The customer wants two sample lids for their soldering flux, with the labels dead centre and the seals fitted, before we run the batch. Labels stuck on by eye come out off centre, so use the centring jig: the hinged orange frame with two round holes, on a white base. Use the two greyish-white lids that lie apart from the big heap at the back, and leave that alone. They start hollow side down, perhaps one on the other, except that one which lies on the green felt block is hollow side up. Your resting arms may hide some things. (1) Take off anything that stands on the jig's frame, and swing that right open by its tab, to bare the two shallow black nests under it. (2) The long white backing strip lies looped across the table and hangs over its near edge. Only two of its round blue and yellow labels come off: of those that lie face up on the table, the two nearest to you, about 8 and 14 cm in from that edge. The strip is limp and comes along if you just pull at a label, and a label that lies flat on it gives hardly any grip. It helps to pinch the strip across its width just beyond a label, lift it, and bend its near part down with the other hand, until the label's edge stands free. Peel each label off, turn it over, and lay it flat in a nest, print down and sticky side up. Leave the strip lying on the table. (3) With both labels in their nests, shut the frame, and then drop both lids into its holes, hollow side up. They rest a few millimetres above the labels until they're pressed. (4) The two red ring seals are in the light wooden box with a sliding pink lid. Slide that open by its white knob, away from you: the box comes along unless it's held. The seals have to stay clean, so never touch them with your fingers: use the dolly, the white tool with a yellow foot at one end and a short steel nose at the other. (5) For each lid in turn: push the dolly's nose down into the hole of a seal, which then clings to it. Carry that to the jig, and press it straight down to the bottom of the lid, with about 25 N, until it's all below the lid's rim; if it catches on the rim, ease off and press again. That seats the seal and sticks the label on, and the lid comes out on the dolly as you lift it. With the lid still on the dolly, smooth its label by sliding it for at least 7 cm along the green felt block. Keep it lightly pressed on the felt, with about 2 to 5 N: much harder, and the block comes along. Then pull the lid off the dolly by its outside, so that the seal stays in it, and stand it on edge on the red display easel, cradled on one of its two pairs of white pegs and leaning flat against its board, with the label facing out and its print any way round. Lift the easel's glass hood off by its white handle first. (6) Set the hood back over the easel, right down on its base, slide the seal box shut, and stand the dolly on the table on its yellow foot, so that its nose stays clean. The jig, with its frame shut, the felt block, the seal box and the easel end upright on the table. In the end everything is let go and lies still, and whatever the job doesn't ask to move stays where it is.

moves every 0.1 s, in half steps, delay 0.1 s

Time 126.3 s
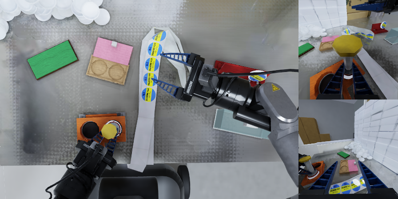C587 R507669282406508534534500594065e590632202 L477697240545542579587500451020e391642155

L496520499499500502490
L494520498
L495520496497500500490
L494522495
L489524494496498505490
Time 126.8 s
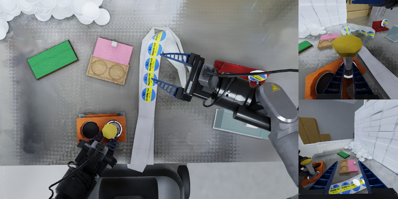C587 R507669282406508534534500594065e590632202 L477700240545542579587500450020e393643154

L486530492493498505490
L484534488493498505490
L484532488495498503490
L484532488495498503490
L484530488493498505490
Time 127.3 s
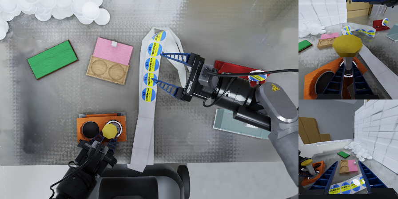C587 R507669282406508534534500594065e590632202 L476702240545542579587500451020e393643154

L484530488493498505490
L484530488492498504490
L484530488493498505490
L484530488493498505490
L484530488493498505490
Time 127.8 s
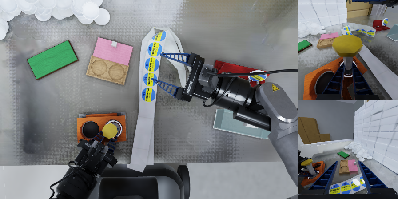C587 R507669282406508534534500594065e590632202 L476702240545543579587500450020e393643154

L484530488493498505490
L484530488493498505490
L484530488493498505490
L484530488493498505490
L484530488493498505490
L484530488493498505490
L484530488492498504490
L484530488492498504490
L484530488493498505490
L484530488493498505490
L484530488493498505490
L487522490496498502490
L491512495
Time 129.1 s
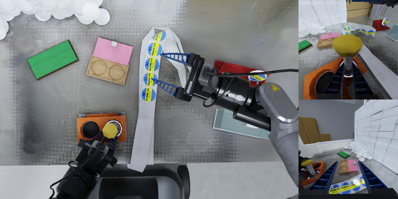C587 R507669282406508534534500594065e590632202 L477702240545543578587500450020e393643154

L496504499499500502490
L500496503500500500490
hold
hold
hold
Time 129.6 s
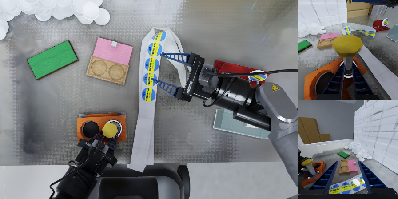C587 R507669282406508534534500594065e590632202 L477701240545543578587500451020e393643155

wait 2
L500500503
L500494503
L500490500
L501482498
L500478500
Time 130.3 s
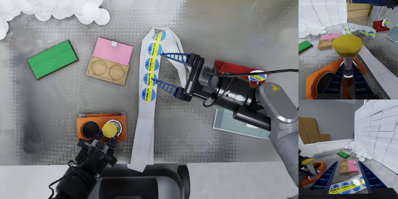C587 R507669282406508534534500594065e590632202 L476700241545543578587500451020e393643155

L502468501
L500460500
L501474498
L500492500
hold
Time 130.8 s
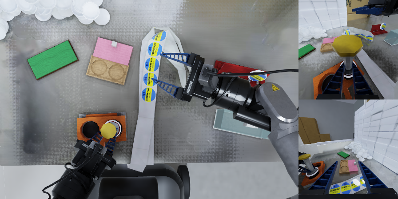C587 R507669282406508534534500594065e590632202 L476693240545543578587500451020e390641157

hold
L494484511502496497490
L490468523502490494490
L451456553514470495490
L417452580524454499490
L392470588526448513490
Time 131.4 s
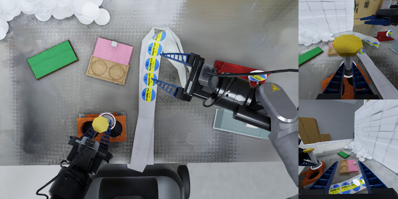C587 R507669282406508534534500594065e590632202 L470686248534536587593500464020e392642155

L387482589525450527490
L386494591517450534490
L387500592511450534490
L389512593501452521490
L390524592493454509490e563536565
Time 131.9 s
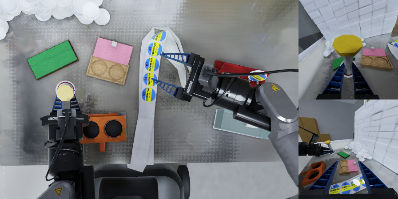C587 R507669282406508534534500594065e590632202 L444684269489524596597525505020e406651156

L391534587489454481490e549526567
L391544580489454456490
L415542560495464455490
L441536540501474460490
L474540517501488476490
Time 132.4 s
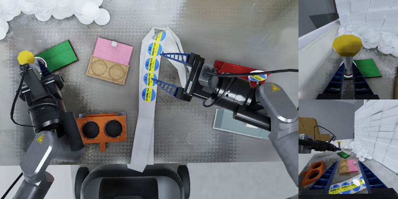C587 R507669282406508534534500594065e590632202 L417695290460540583591506541020e416657173

L487534507501496493490e492496514
L499522502e490496510
L499504502
hold
hold
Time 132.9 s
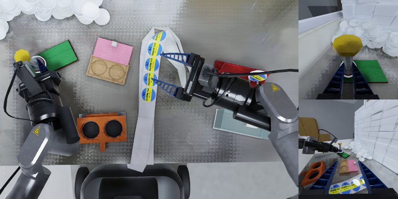C587 R507669282406508534534500594065e590632202 L414700291460543581590499544020e415656176

hold
L500506500
L500512500
L501516498
L503514500
L503510500
L503506500e492496507
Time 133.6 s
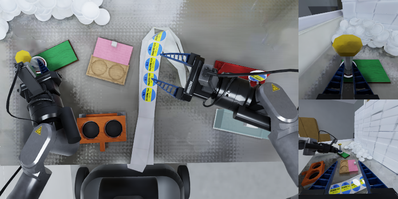C587 R507669282406508534534500594065e590632202 L414702291460542581590499545020e415657176

L504506498e491496505
L504506498
L502506497
L502506497
L502506497
L502506497
L502506497
L501506498
L501506498
L501506498
L501506498
L507506501
L515506504
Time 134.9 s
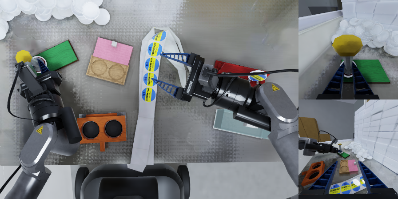C587 R507669282406508534534500594065e590632202 L414702292460542581590499545020e415656177

L527506511
L540506516
L546506519
L546506519e513498535
L545506517e510496539
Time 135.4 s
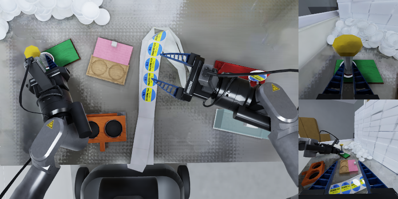C587 R507669282406508534534500594065e590632202 L421702295459542581589499545020e419657182

L548504520
L549504518
L548504517
L540504516e513492535
L534504514e506490538
